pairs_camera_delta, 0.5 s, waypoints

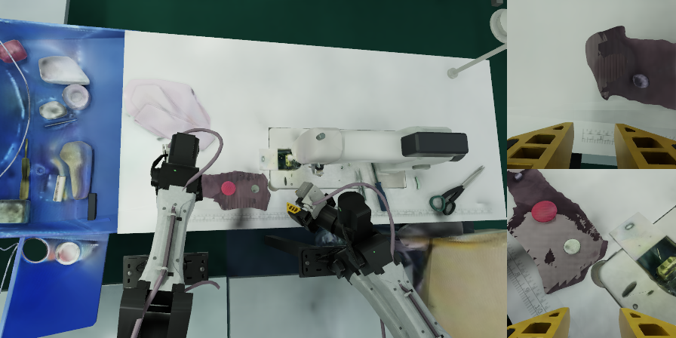R 109 81 894, -70 -36 62, 60 -77 23, 33. L -185 57 849, -21 15 97, 97 -8 22, 26. Camera 936, 21 -12 -97

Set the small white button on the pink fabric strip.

R: rotation rx=+0.1 ry=-0.1 rz=-0.1 grip=-1 | L: position x=-28 y=-7 z=-53 rotation rx=+1.2 ry=+0.0 rz=+0.6 grip=+1
